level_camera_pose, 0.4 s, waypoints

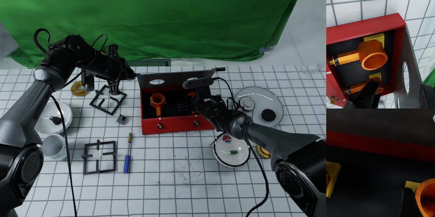R 106 640 404, -20 68 71, 96 0 27, 36. L -105 519 409, 47 81 34, -8 -34 94, 12. Camera 676, 0 87 49, 100 0 0
R526660351480568571596500527036 L474630352547581534492466594012

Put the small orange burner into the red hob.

R526660351480568571596501527054 L474630352547581534492465593000
